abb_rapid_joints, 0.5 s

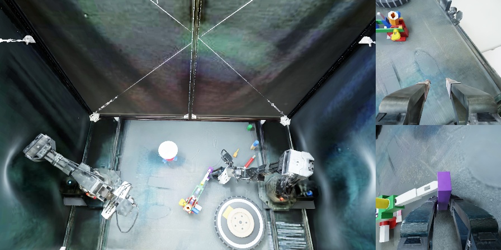R joints -18 7 67 -10 -42 49, 77 -115 29, 14 83 -54, 61 -50 -61, 14. L joints -31 -43 43 1 57 0, -120 252 223, -27 -47 -84, -86 52 -1, 22. Camera -213 27 1238, 44 -1 -90, 1 -100 2
T_ROB_R: MoveAbsJ [-18.2,7.0,66.6,-9.8,-42.0,49.3], vmax, fine, tool0;
T_ROB_R: g_MoveTo 13.8;
T_ROB_L: MoveAbsJ [-30.7,-42.8,42.7,1.4,57.3,-0.2], vmax, fine, tool0;
T_ROB_L: g_MoveTo 21.9;

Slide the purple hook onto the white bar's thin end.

T_ROB_R: MoveAbsJ [-9.6,7.0,66.6,12.5,-43.1,22.2], vmax, fine, tool0;
T_ROB_R: g_MoveTo 0.0;
T_ROB_L: g_MoveTo 22.7;
